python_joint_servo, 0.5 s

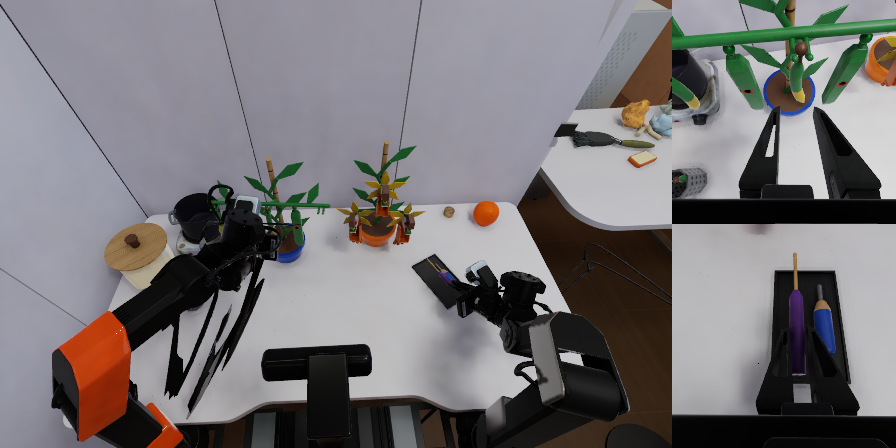R joints -16 95 -20 -35 38 -26, 328 -314 59, 76 42 -50, 48 -88 0, 12. L joints -39 97 -90 28 27 -15, 365 137 245, 84 -11 -53, -15 -99 -3, 29. Camera -88 -18 814, 64 -1 -77, -2 -100 -1
right.servo_j([-0.272, 1.664, -0.355, -0.619, 0.658, -0.446])
right.gripper.move(0.012)
left.servo_j([-0.686, 1.695, -1.564, 0.487, 0.472, -0.264])
left.gripper.move(0.029)

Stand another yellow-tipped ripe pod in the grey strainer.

right.gripper.move(0.000)
left.servo_j([-0.682, 1.680, -1.577, 0.457, 0.466, -0.268])
left.gripper.move(0.030)
